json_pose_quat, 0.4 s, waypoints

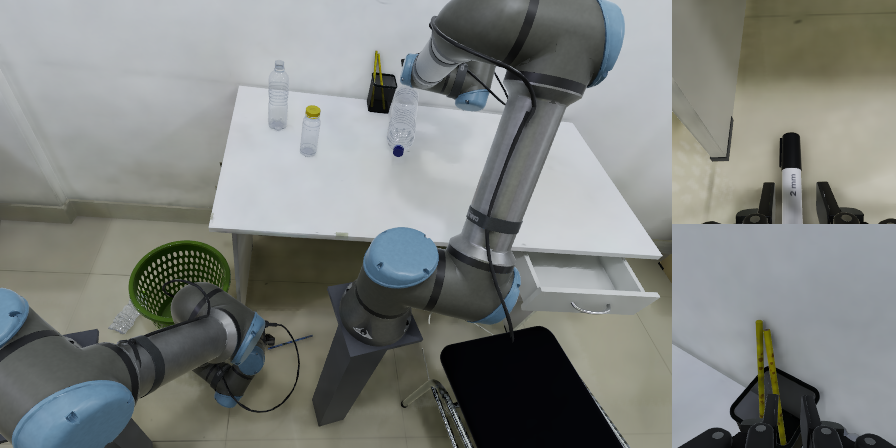R 672 -615 913, 78 26 -57, 29 -96 -5, 18. L 312 -108 46, 62 -17 -76, -26 -96 0, 30. Camera -332 0 1478, 58 -29 -76, -28 -95 15
{"right": {"position": [0.672, -0.615, 0.913], "rotation": [0.090, -0.879, -0.116, -0.453], "gripper": 0.018}, "left": {"position": [0.312, -0.108, 0.046], "rotation": [0.046, 0.931, -0.124, 0.340], "gripper": 0.030}}

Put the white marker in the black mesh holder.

{"left": {"position": [0.323, -0.110, 0.019], "rotation": [0.045, 0.932, -0.124, 0.339]}}
